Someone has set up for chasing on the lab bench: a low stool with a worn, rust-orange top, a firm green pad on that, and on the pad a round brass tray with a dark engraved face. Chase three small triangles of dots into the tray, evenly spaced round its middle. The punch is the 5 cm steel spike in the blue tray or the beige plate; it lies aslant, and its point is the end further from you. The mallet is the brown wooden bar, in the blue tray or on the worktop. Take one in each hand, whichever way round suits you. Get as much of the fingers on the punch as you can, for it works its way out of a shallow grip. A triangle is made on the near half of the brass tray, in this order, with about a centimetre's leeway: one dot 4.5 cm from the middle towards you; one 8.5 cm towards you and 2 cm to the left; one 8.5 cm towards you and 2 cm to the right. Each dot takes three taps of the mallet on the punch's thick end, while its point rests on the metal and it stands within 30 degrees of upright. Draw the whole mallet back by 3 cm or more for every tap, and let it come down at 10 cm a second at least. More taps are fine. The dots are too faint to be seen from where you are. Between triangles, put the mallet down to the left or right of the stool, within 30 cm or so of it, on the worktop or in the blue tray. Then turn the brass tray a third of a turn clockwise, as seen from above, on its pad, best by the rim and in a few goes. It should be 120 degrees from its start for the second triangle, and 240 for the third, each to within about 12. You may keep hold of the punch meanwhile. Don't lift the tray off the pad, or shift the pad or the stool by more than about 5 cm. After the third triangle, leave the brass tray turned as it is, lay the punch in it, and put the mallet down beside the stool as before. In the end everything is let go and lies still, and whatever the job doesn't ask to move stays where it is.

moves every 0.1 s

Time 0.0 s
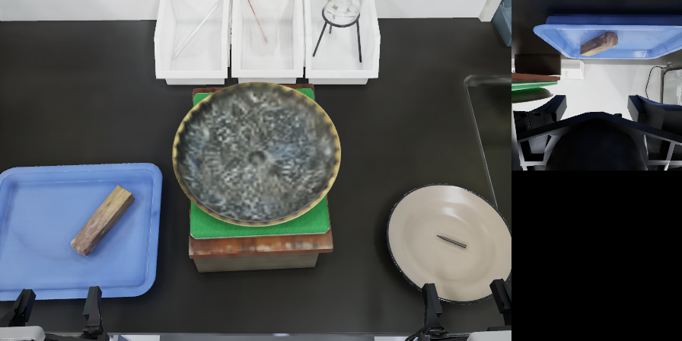C562 R572670298492515599400499492085 L425676293494525597400501494084

R503504505490503506500 L500501503494500501500
R506507510479507512500 L499503505487500501500
R509508515472512519490 L499503509482501502500
R511498519472516523490 L500495513482501502500
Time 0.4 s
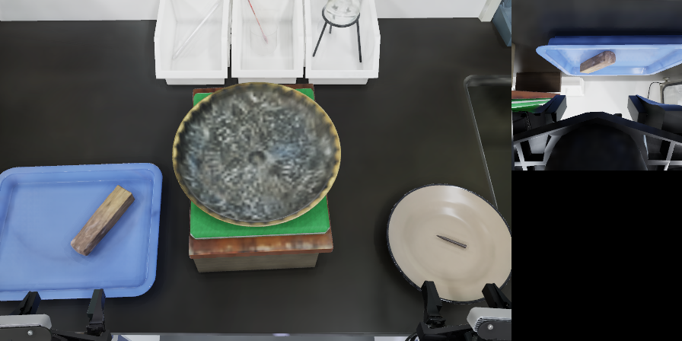C562 R574678300496541591401486502078 L425682294494542591400499494084

R512494523474520525489 L499490518483502503500
R512496524475523526493 L499490521482503504500
R513498525476525527490 L499492525482505504495
R514499525478527526493 L499494527482506504495
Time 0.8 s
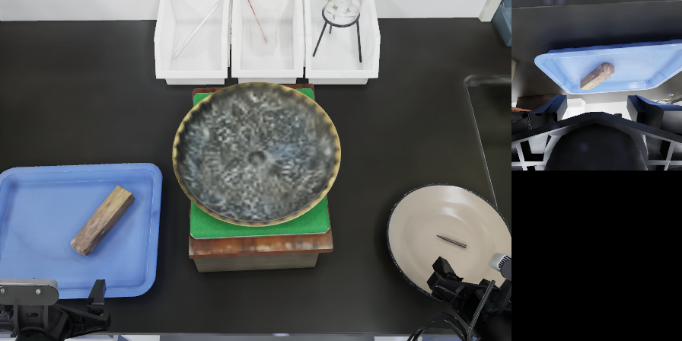C562 R577681305502565576411466531066 L425683298495559580400493498082

R515500525479528525490 L499496531483507503494
R513501525480530526493 L500498534483508502500
R514502525481532525489 L501499537484510501495
R514502525482533524492 L500500540485512501500
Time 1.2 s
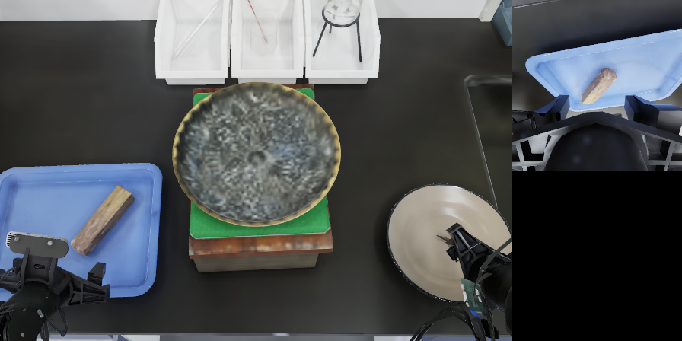C562 R583686313503585552444458572051 L423686308499577563401490510075

R513502525482534524489 L501501542488514500495
R513503523482534524492 L502502544489515499500
R511503521483534524490 L503503543492517498495
R510503519483535523494 L504501543494517496500
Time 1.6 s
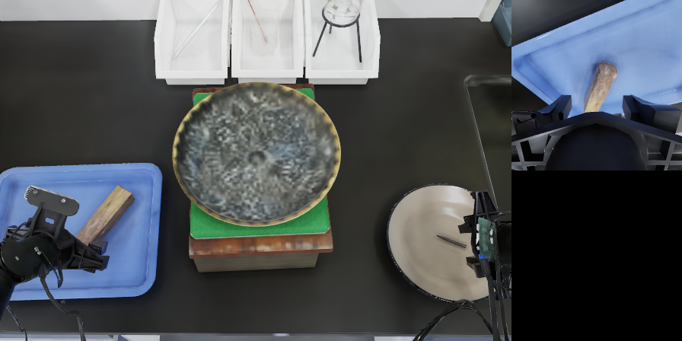C562 R587692321496595532488468594038 L421691321507586550405491529069

R507505515482535523493 L505502537497518495500
R505506511480534523500 L507501532498518494500
R501505504481530520500 L509500522499516493500
R497503499482525518500 L510497514500514492500
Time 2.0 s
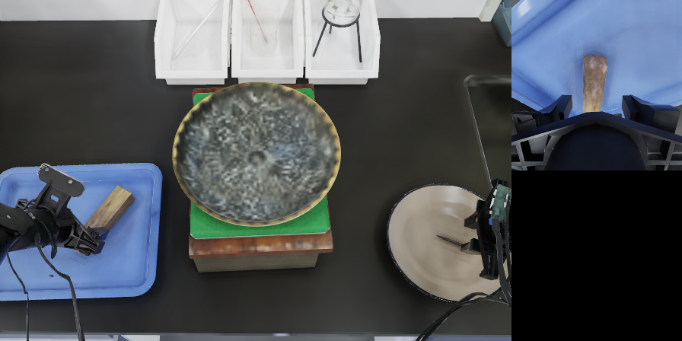C562 R591699326486598516530489595032 L419698330516588544411494545068

R495495496488515512500 L512491508501509493500
R494487495494507507500 L513485505502505493500
R494482495498501504500 L513482504502503494500
R494481495499499504500 L512481504502502494500
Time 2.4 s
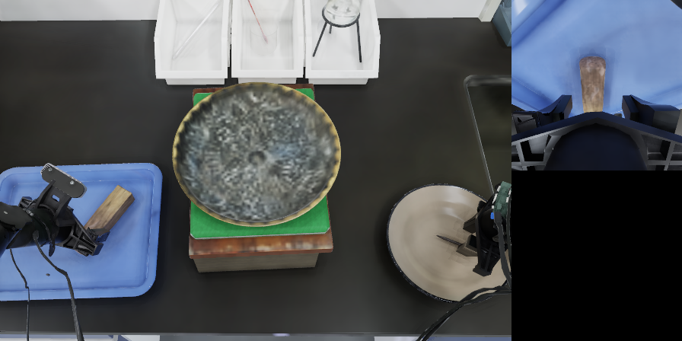C562 R591702326482598511540497591032 L419700330519589542413495549068

R494481495499499504500 L512481504502502494500
R494481495499499503500 L512481504502502494500
R494483494499498503500 L511484502502501494500
R495487494498498502500 L509488500501501496500
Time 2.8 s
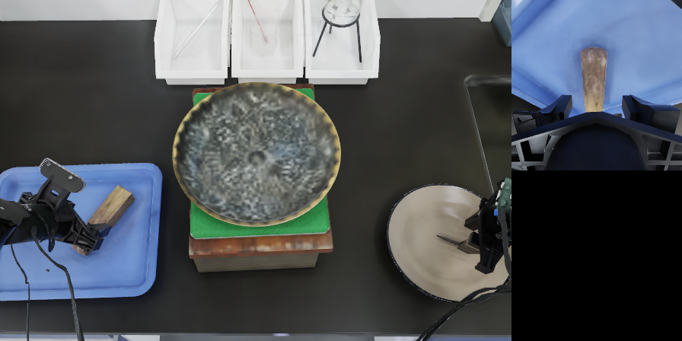C562 R590699326481597511540498591032 L421697332522587543413497549068

R496492494498499502500 L506492499
R497497496 L503495500
R499499498 L502498500
hold
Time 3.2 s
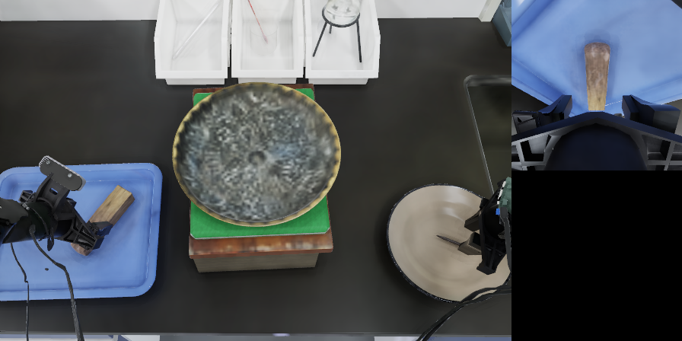C562 R589697325479597509540500592032 L422695332524587544414498550068

hold
hold
hold
R492511502 L502511503
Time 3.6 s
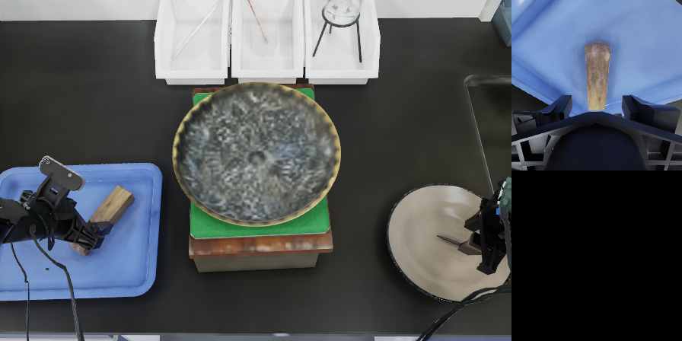C562 R589697325479597509540500592032 L422695332524587544413499550068

R485522504 L503522506500500499500
R488527505 L504532509
R492530504 L503540510
R498527503 L502534508
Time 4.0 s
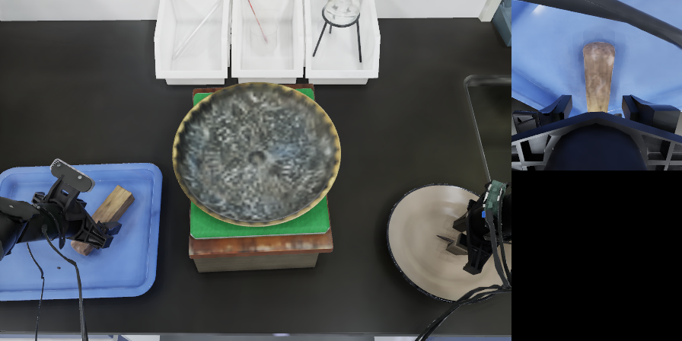C562 R586702327479597510540499592032 L424702335526586544414500550068

R501524502 L501527505499500502500
R501518500 L501517501
R500512499 L500511498
R499509498 L500507497
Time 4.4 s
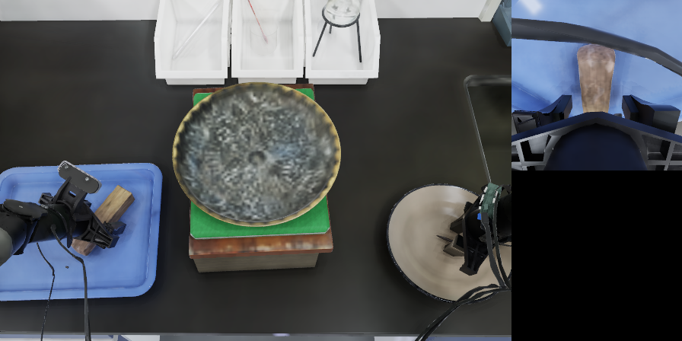C562 R586706328479597510540499592032 L424707337524586545413499550068

R499508498 L500507496
R499508498 L500507496
R499508497 L500507496
R499507498 L500505497
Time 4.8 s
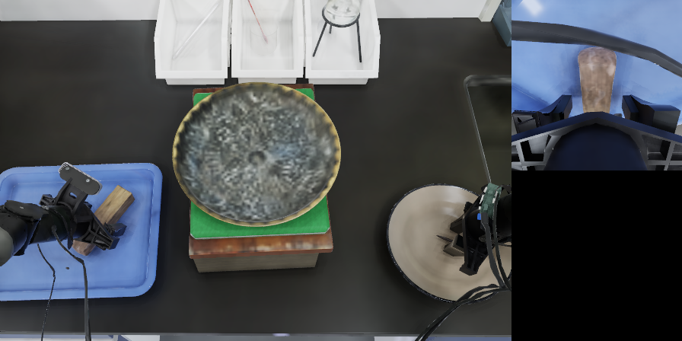C562 R586707328479597510540499592032 L424708336524587544413499550068

R499506497 L500503498
R499506496
R499506496
R499506497
R499506497
R499506497498499500469 L500500500500500500460
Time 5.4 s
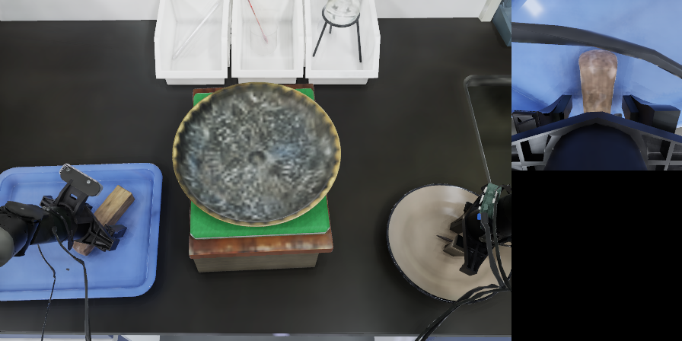C562 R586707328479597510540499592032 L424708336524587543413499550068

R499506497498500500469 L500500500500500500460
R499505497499500500484 L500500500500500500460
R500505499 L500500500500500499465
R501505499 L500500500500500499465
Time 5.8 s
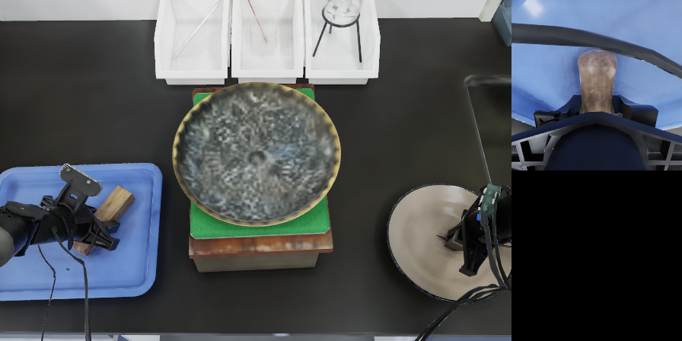C562 R586707327478597509540500592005 L424708336524587544414499550036

R501505499 L500500500500500500465
R501505499
R500505499
R500488500507496498496 L499493500502500500490
R500472500513493496496 L499485500504500500490
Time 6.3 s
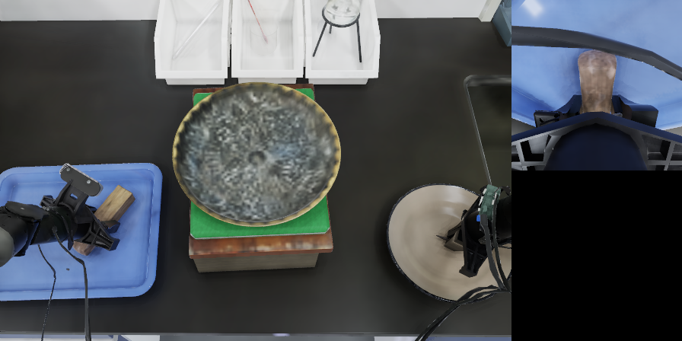C562 R586706327479597512538497593005 L424708336524587544414499550036

R497455501523482493496 L500476501506499500490
R496440504532474491496 L501466502508499500490
R495439507536467487496 L504458503509498499490
R495443508537464483496 L507456502508498497490
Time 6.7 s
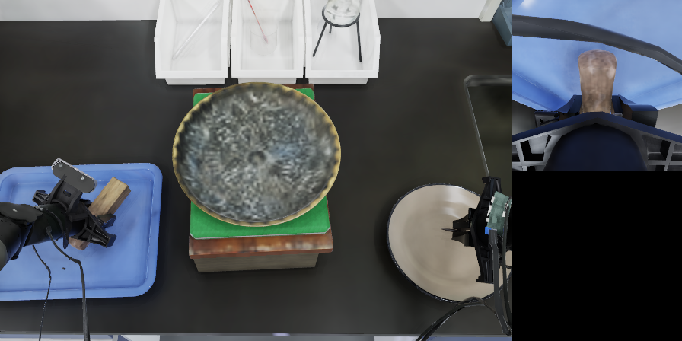C562 R583690326479591535507466594005 L424700336523583550413495548036

R495446509537463479496 L511454501507499495490
R495447509537464476496 L515452502506499494490
R494447510536466473496 L518449504505500493490
R494447511536468471496 L519447505505500493490
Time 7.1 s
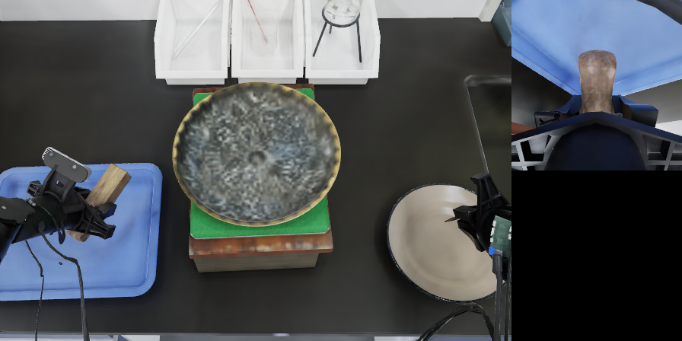C562 R580675327478578558459438567005 L429687336528579554412498547036

R490448512535469469496 L520447504504500494490
R486449512534469468496 L521447504504500494490
R477453514533468468496 L523449505503500494490
R469456514532467469496 L525450505502501495490
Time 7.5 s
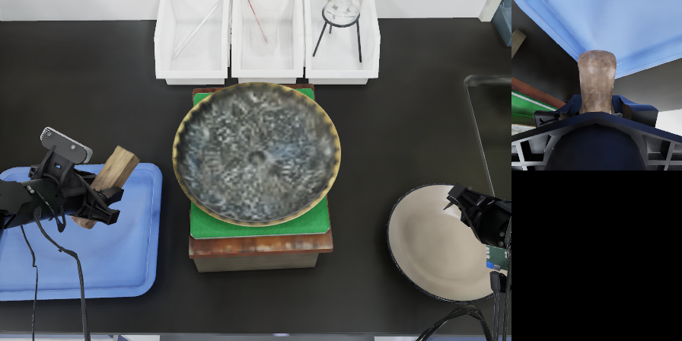C562 R573662329473562574420443519005 L436673337534577554413504549036

R454463516529465472496 L529453505501502495490
R443468517527463474496 L531455505500502495490
R433478519522464480496 L533459505500502496490
R428485521517465485496 L535461506499502496490
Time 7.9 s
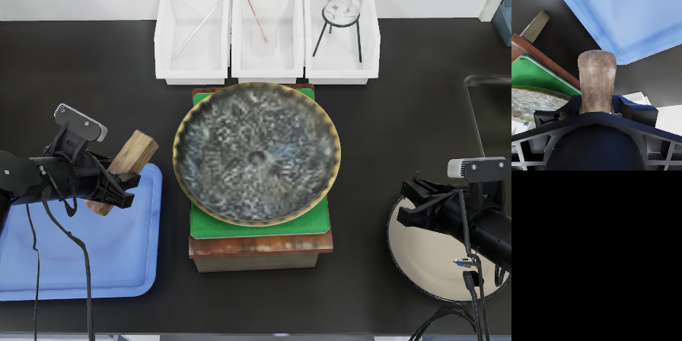C562 R552657332454553571411469466005 L446662337539578550416509553036

R426491523513469489496 L537465507499503497490
R425493523511470491496 L538469508498503497490
R424493522512473493496 L539474508497503498490
R423492521513473494496 L539476508497503498490
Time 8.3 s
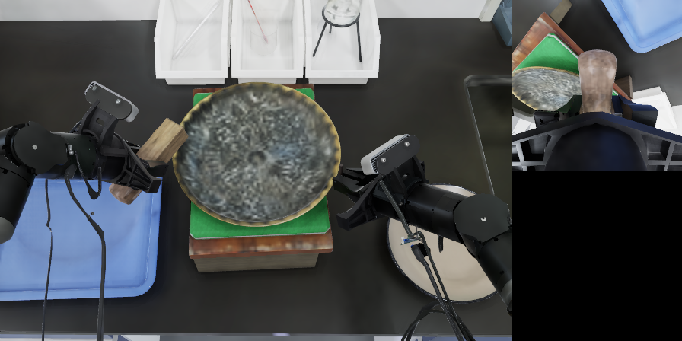C562 R526660336437555555428484432005 L459655338543580542419513557036

R422491521514475496496 L538478508498502498490
R421490520515476497496 L537479508499502499490
R430488518515481499496 L531480508
R439485515515484500496 L526481508501500499490
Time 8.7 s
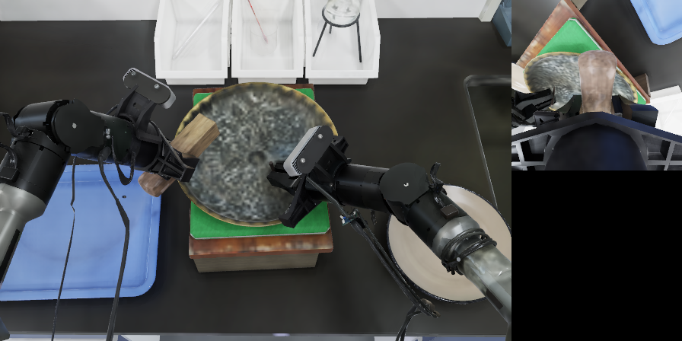C562 R501665339427554541450498413005 L470652339544583535422516560036

R462481511511491502496 L515484507503499498490
R481477508507497504496 L508485507504498498490
R492475506504501505496 L503486506505498498490
R495474505504501506496 L502486507505498498490
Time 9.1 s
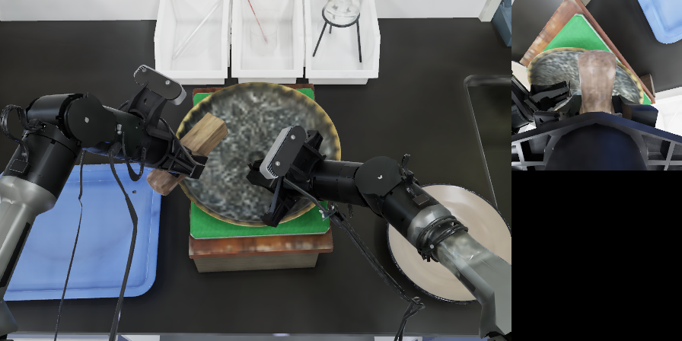C562 R495666341425554539456504410005 L472652339544584533422517560036

R495474504504501506496 L502486506505498498490
R496474504504501506496 L502486506506498498490
R497478504503502505496 L502488506505498498490
R498484502502501503496 L502490505505499498490
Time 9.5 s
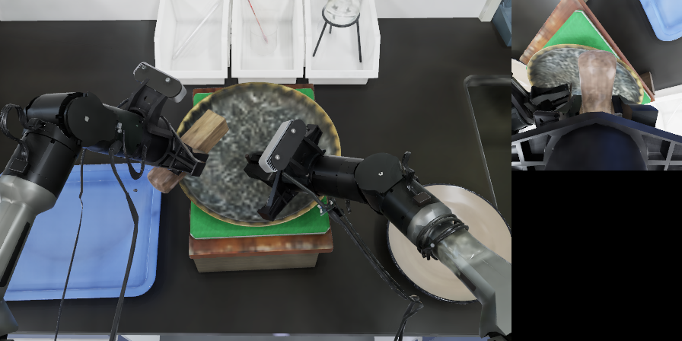C562 R494662342424551541455504411005 L473650340544583535421517559036

R500488500 L501491504504499498490
R500493499 L500493502503499499490
R500496498 L500495500
L500496500
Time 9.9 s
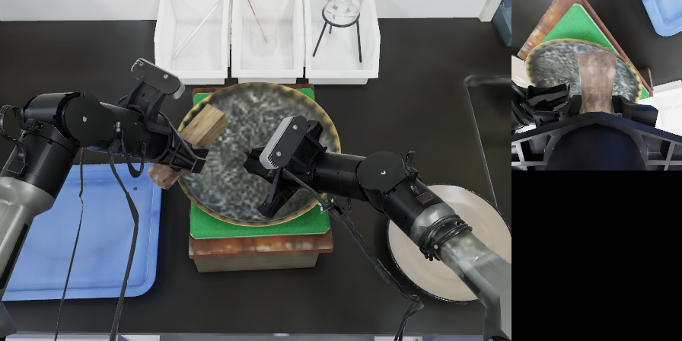C562 R494660342424549542454504411005 L473649341544582537421516559036

hold
hold
hold
R500504500 L503500500
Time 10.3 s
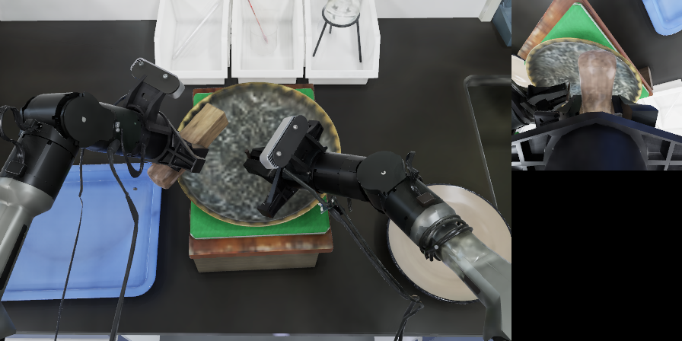C562 R494660342424549542454504411005 L473649341544581537421516559036

R499507500499499499496 L505500500
R499509500 L507500500
R499510500 L506501501
R499513500498499499496 L506502501
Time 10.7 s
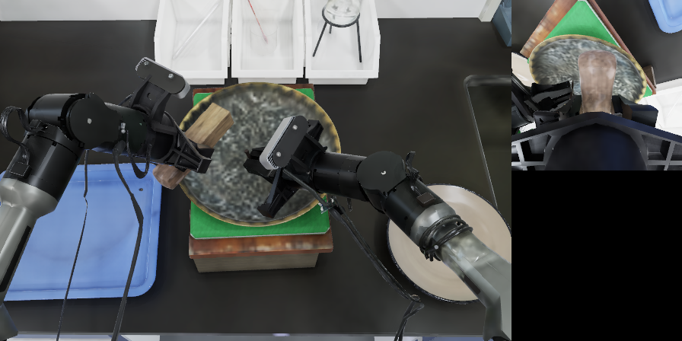C562 R494660342424549542454505411005 L475648341545581538421516559036

R499515500497499498496 L507502502
R499518500496500498496 L508503502
R500516500496500499496 L505504502
R500516500496500498496 L505506503
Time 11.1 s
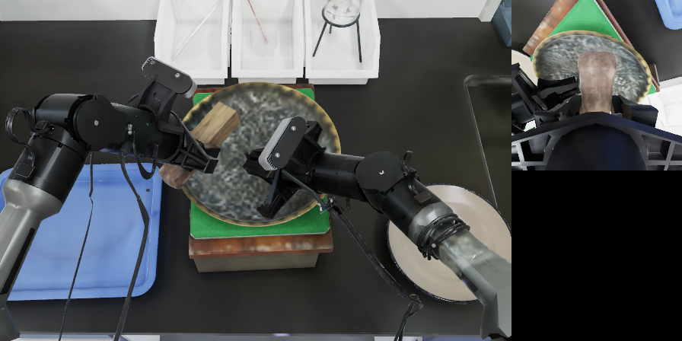C562 R494661343424550541455505411005 L477647340545581538421516560036

R500518500496500498496 L506506503
R500519500495500498496 L508506504
R500520500495499498496 L509506504
R500520500495499498496 L509506504
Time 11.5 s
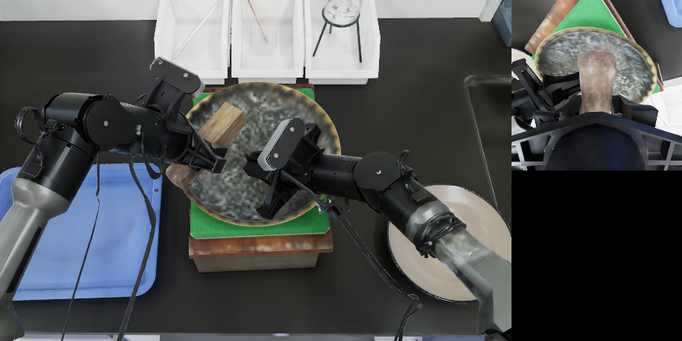C562 R494663343424551541455503411005 L480647340545581538421516560036

R500519499496499498496 L508506504
R500518499496500498496 L508506504
R500518499496500498496 L508506504
R500520499496500498496 L508506504
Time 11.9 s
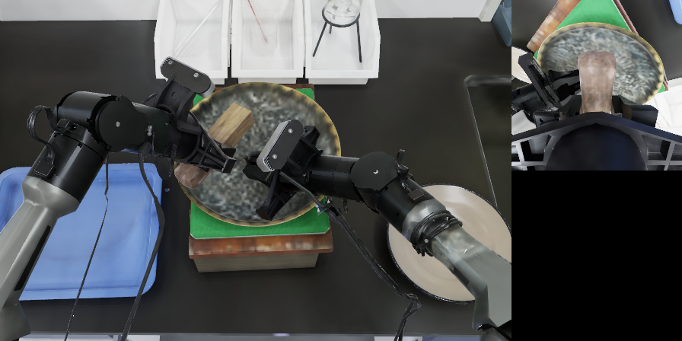C562 R494666343425553539455502411005 L483647340545581538421516559036

R501521499496499497496 L505506504
R502522499496499497496 L502506504
R502519498496499497496 L500505504
R502519498497499497496 L499505504
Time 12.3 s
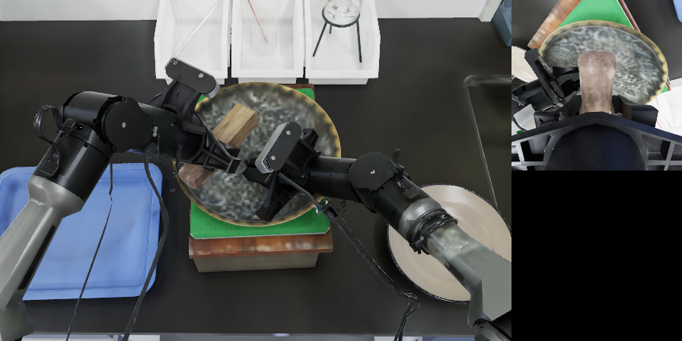C562 R494668343425554538455501411005 L484647340545581538421516559036

R503520497497499496496 L499505504
R503519497497499496496 L499505504
R503521497496499496496 L499504503
R503522497496499496496 L499503502
